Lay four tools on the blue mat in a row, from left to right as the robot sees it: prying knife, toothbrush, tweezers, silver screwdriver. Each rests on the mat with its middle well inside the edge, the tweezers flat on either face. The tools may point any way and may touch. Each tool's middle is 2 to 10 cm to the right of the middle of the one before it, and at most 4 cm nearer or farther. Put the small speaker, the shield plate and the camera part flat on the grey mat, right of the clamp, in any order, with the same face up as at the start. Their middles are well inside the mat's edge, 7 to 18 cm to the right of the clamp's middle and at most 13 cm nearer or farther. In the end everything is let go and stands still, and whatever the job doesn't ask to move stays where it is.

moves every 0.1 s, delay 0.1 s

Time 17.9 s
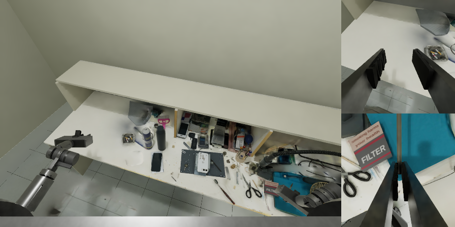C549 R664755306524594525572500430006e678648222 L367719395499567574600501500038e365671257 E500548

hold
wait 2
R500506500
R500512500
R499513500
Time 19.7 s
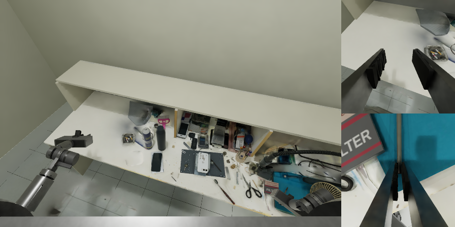C549 R665772306524594524571500430006e672654225 L367719395499567574600501500038e365671257 E500548

R499502500500500500514
R499501500500500500509
hold
hold
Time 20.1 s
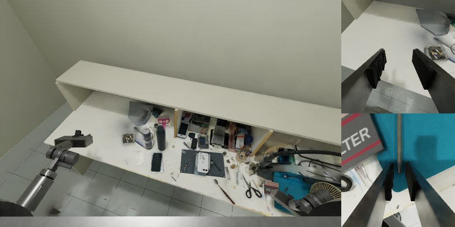C549 R665773306524594524571500430016e671654226 L367719395499567574600501500038e365671257 E500548

hold
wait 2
R500498500
R500495500
R501491500
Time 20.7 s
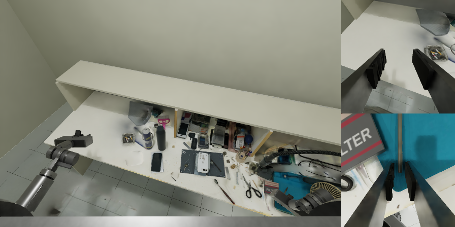C549 R665772306524594524572500430015e671654225 L367719395499567574600501500038e365671257 E500548

R501487500
R501487500
R500487500500500500509
R500487500500500500509
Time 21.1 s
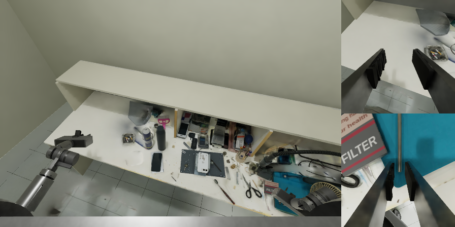C549 R665767306524594524572500430019e674652224 L367719395499567574600501500038e365671257 E500548

R501488500
R501493500
hold
hold
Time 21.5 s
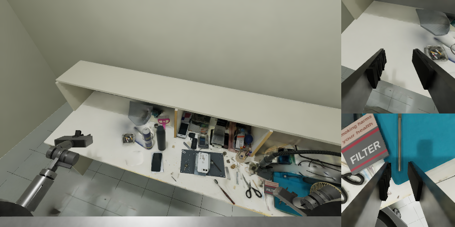C549 R665763306524594524572500430024e675651223 L367719395499567574600501500038e365671257 E500548

hold
R494501501500498500500e499501501
R479503507500493502500e498504507
R459504514499486503500e496508514
R442504518499479503500e494512521
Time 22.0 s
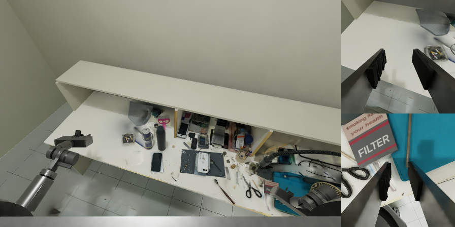C549 R658764308520595526577501436024e675652226 L367719395499567574600501500038e365671257 E500548

R430504521500474504500e494513526
R425502520500470504500e494513531
R424500518501467503500e493512535
R426498516502466501500e493511538
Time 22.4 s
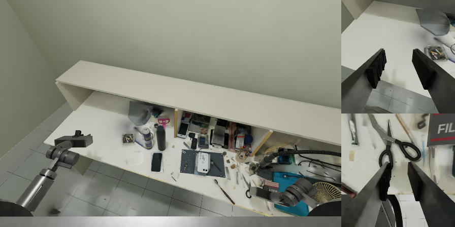C549 R627765316503595530596506474024e672657238 L367719395499567574600501500038e365671257 E500548

R433497512502466500500e493509539
R442497509503467499500e494507538
R452497506503469498500e495504536
R462498504503473498500e496502532
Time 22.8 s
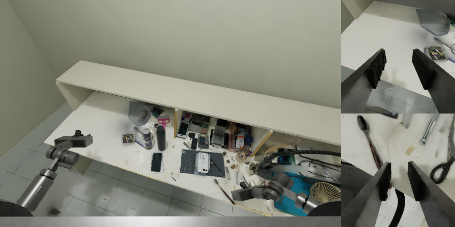C549 R599764320487594530596505526024e670661253 L367719395499567574600501500037e365671257 E500548

R473499504503478497500e497501527
R482499502502483497500e497500520
R490499501501491499500e499500512
R497500501e500500504
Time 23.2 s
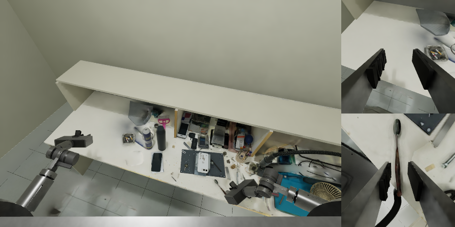C549 R588764321482594528585501553024e668661264 L367719395499567574600501500037e365671257 E500548

hold
hold
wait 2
R499511500e495503500
R498532500e486507500
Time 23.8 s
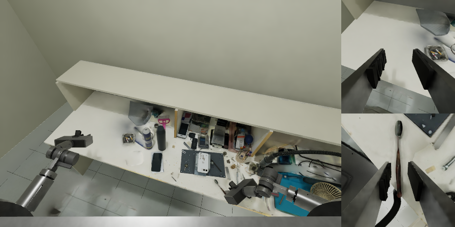C549 R588765322481594528584500554024e668661265 L367719395499567574600501500037e365671257 E500548

R498535499e484508501
R499516499e492504500
R500502500
hold
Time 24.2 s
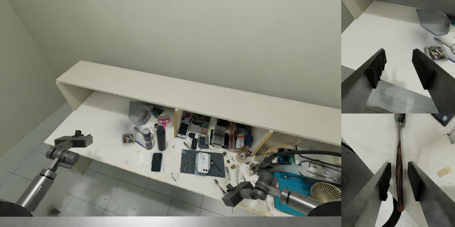C549 R587774321481594528584500554024e663663265 L367719395499567574600501500037e365671257 E500548

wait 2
R500505500
R500510499
R500508499
R500505500
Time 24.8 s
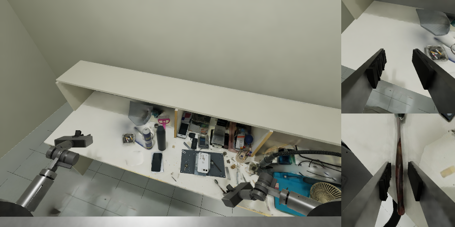C549 R588777321481594528584500554024e662664265 L367719395499567574600501500037e365671257 E500548

R500503501
R500502500
R500501500500500500476
R500500500500500500476
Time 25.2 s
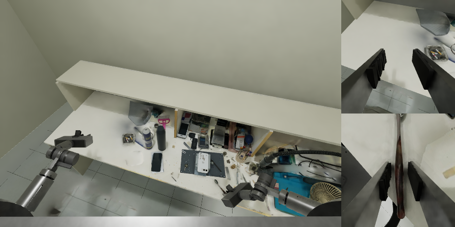C549 R588778321481594528584500554018e662664265 L367719395499567574600501500037e365671257 E500548

R500500500500500500489
R500500500500500500489
R500500500500500500489
R500498500
R500496500
R500491500
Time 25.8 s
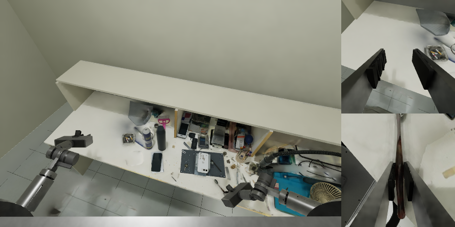C549 R587777321481594528584500555012e662664265 L367719395499567574600501500037e365671257 E500548

R500487500
R500487501
R500489501
R500489500
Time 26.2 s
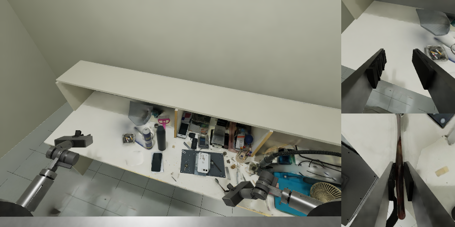C549 R587772321481594528584500555012e664663264 L367719395499567574600501500037e365671257 E500548

R501487500
R501486500
R500489500
R500489500
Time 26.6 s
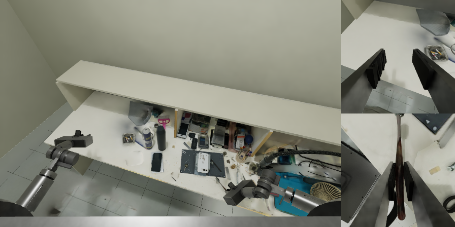C549 R587767321481594528584500555012e667662264 L367719395499567574600501500037e365671257 E500548

R500487500
R500487500
R500489500
R501495500
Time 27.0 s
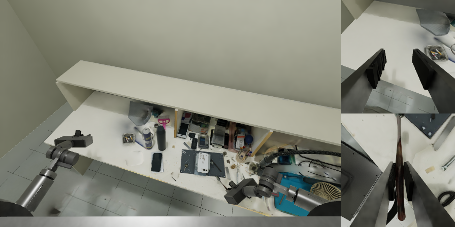C549 R587761321481594528584500555012e668661264 L367719395499567574600501500037e365671257 E500548

hold
hold
hold
R502500500500502500490e500500497
R510501500499508501490e502500490
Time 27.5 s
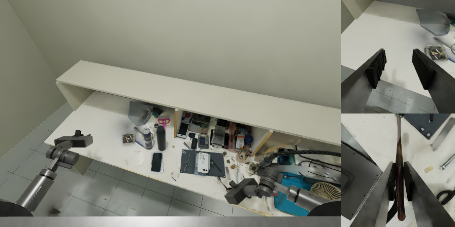C549 R588761321481594528584500554012e669661263 L367719395499567574600501500037e365671257 E500548

R521502498498515502490e505499482
R534503497497521502490e508497474
R547504496496527502490e510495468
R559505493496531502490e512492464
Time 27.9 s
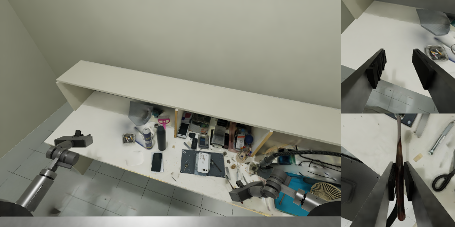C549 R599761321486595530595504529012e672659255 L367719395499567574600501500037e365671257 E500548

R570504491497533501490e514489462
R580502488497534499490e515486462
R587500486498534498490e515483463
R587497484500532497490e514482466
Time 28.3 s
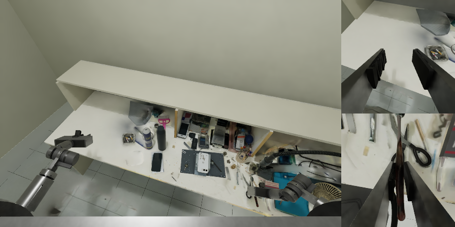C549 R631762317501596529597506478012e677654239 L367719395499567574600501500037e365671257 E500548

R587494481500530496490e514481469
R579492482501526496490e513482475
R569491484502522496490e511483479
R552492487501516497490e508487485
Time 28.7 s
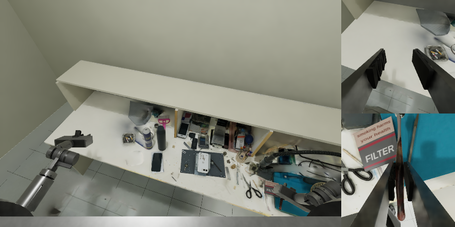C549 R667759310518595526579501439012e682647227 L367719395499567574600501500037e365671257 E500548

R529495492501509498490e504493492
R511498497500503499490e502497497
R502500499
hold
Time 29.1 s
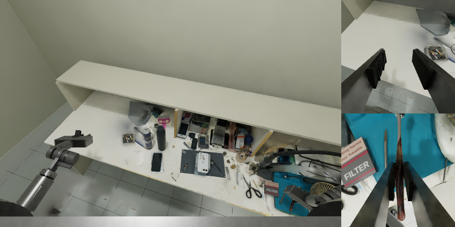C549 R677757307524594524572500430012e684644224 L367719395499567574600501500037e365671257 E500548

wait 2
R501504504
R503509507
R502507505
R501508505
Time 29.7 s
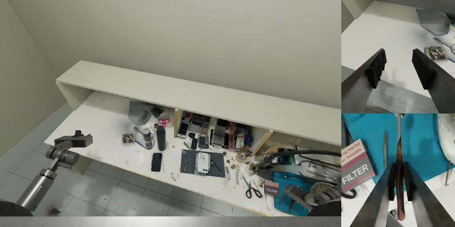C549 R678760308524594524572500430012e684645225 L367719395499567574600501500037e365671257 E500548

R502511506
R501507504
R501507504
R501511505
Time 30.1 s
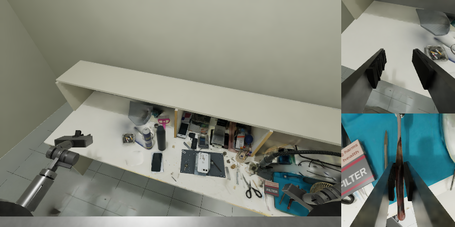C549 R679763310524594524572500430012e682647227 L367719395499567574600501500037e365671257 E500548

R500507503
R500508502
R501512503
R501508503
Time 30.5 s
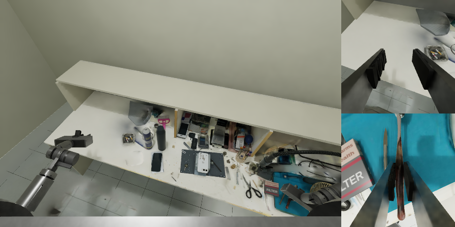C549 R680767312524594524572500430012e680649229 L367719395499567574600501500037e365671257 E500548

R500508501
R500512501
R500509501
R499505500
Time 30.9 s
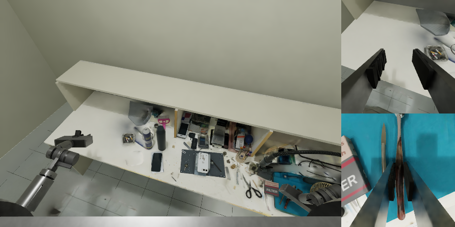C549 R680771312524594524572500430012e679651231 L367719395499567574600501500037e365671257 E500548

R499503500500500500514
R500501500500500500509
hold
hold
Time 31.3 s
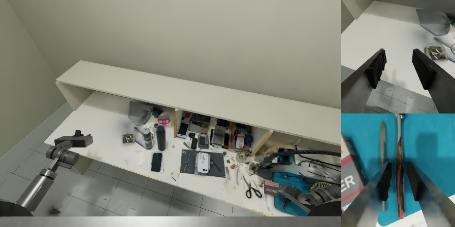C549 R680772312524594524572500430022e678651231 L367719395499567574600501500037e365671257 E500548

hold
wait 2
R500498500
R500495500
R499491498
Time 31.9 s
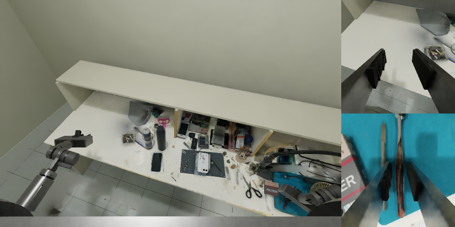C549 R680772312524594524572500430022e678651231 L367719395499567574600501500037e365671257 E500548

R499488496
R499487496
R499492497
R499492497
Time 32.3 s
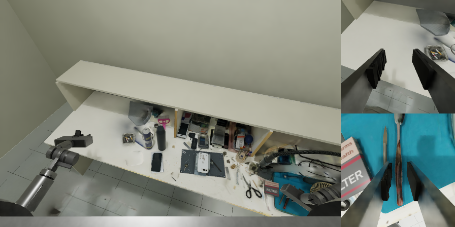C549 R679767311524594524572500430022e681649229 L367719395499567574600501500037e365671257 E500548

R498489495
R498488494
R499491496
R499491496
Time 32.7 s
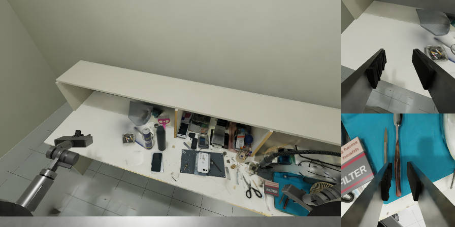C549 R678762309524594524572500430021e682646226 L367719395499567574600501500037e365671257 E500548

R499489495
R499488495
R499491496
R499491496
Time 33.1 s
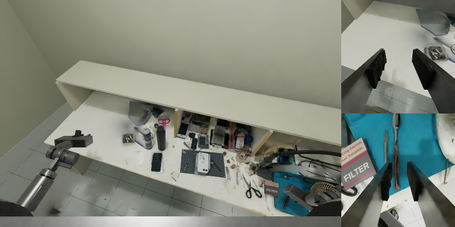C549 R678758307524594524572500430021e684644224 L367719395499567574600501500037e365671257 E500548

R498488495
R498488494
R499491496
R500497498
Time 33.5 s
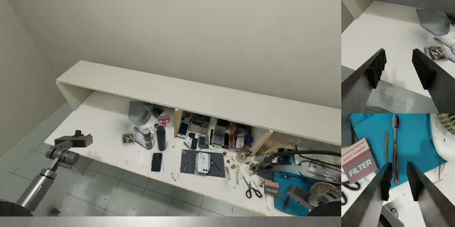C549 R677753305524594524572500430021e686641222 L367719395499567574600501500037e365671257 E500548

hold
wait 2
R496502501e498503501
R486509502498497501500e493509505
R472518505496492503500e487517511
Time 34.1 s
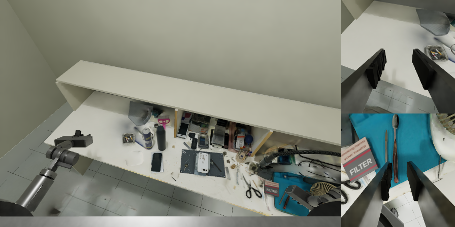C549 R675754305523594524572499431021e685643222 L367719395499567574600501500037e365671257 E500548

R457525509494489504500e480524518
R444528513493486504500e474529527
R434528520493482505500e470531533
R426526526493478506500e466531540
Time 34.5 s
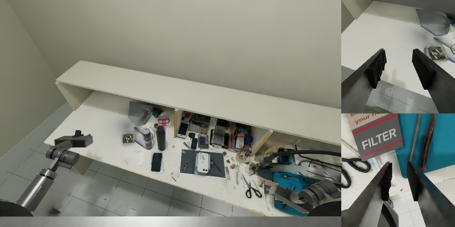C549 R659763308515597519582498443021e678651229 L367719395499567574600501500037e365671257 E500548

R420520532494475506500e463529547
R418514538495473505500e460525553
R420507543496472504500e459520558
R425500547497471503500e460513560
